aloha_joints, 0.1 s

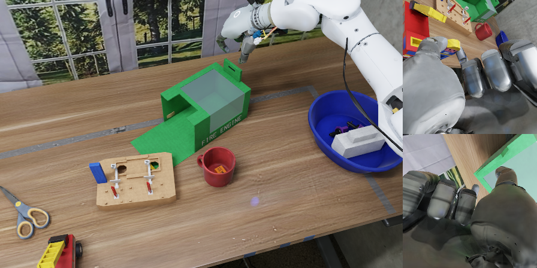R joints 8 -38 -44 -55 -50 39 34, 747 -242 221, 22 -24 -95, -90 -42 -10, 40, tips -60 -137 234, -56 -187 236, -23 -142 136, -2 -144 133, 17 -151 126. L joints 142 55 -48 -122 145 23 55, 268 299 153, 96 -21 -20, -22 -98 0, 16, tips -74 151 216, -76 177 219, -45 148 126, -24 150 123, -4 157 116. Camera 39 67 852, 59 -17 -79, -28 -96 0
[2.486, 0.953, -0.844, -2.124, 2.531, 0.399, 0.964, 0.17, -0.074, 0.151, 0.216, -0.076, 0.177, 0.219, -0.045, 0.148, 0.126, -0.024, 0.150, 0.123, -0.004, 0.157, 0.116, 0.131, -0.656, -0.769, -0.963, -0.877, 0.682, 0.589, 0.43, -0.060, -0.137, 0.234, -0.056, -0.187, 0.236, -0.023, -0.142, 0.136, -0.002, -0.144, 0.133, 0.017, -0.151, 0.126]

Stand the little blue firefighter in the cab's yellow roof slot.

[2.537, 0.975, -0.879, -2.113, 2.542, 0.428, 0.934, 0.00, -0.075, 0.150, 0.217, -0.076, 0.177, 0.219, -0.045, 0.148, 0.126, -0.024, 0.150, 0.123, -0.004, 0.157, 0.116, 0.131, -0.656, -0.769, -0.963, -0.877, 0.682, 0.589, 0.45, -0.060, -0.138, 0.234, -0.056, -0.187, 0.236, -0.023, -0.143, 0.136, -0.002, -0.144, 0.133, 0.017, -0.151, 0.126]
